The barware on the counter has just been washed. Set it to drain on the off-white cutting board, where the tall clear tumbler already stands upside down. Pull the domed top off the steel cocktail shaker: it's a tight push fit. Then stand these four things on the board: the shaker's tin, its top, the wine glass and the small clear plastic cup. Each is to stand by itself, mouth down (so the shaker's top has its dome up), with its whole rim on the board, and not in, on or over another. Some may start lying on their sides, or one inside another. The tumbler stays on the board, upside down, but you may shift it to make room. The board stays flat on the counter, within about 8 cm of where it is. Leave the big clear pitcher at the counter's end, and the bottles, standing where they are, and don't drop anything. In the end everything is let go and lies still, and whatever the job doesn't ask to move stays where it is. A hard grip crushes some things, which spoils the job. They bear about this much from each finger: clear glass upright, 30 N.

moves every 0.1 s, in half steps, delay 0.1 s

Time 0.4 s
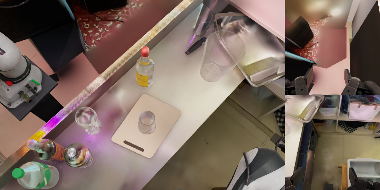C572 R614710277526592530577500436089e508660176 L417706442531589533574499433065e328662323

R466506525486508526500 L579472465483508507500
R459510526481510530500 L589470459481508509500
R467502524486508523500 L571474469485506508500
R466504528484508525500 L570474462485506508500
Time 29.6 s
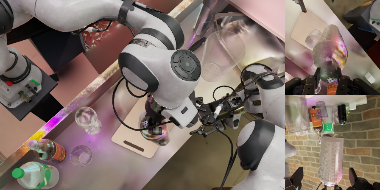C572 R539747304407492464537486408089e584659265 L508713298482598490505491401036e418654365

R501506501 L540508518507506499490
L538508519507504499490
L533510516
L528510513
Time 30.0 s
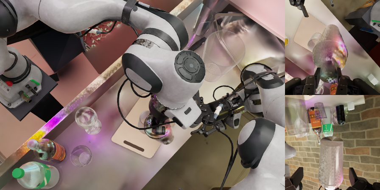C572 R539748305407491463538485409089e585660266 L511712299483598492502492400036e421655364

L523512514
L522512516
L519512515
L519512515
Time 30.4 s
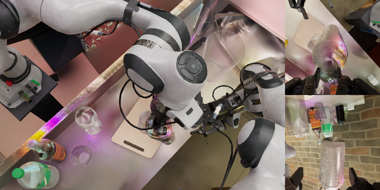C572 R539748305408491463538485409089e585660266 L512712299483598493502493400036e422657363

L515512511
L512508505
L506504500
hold
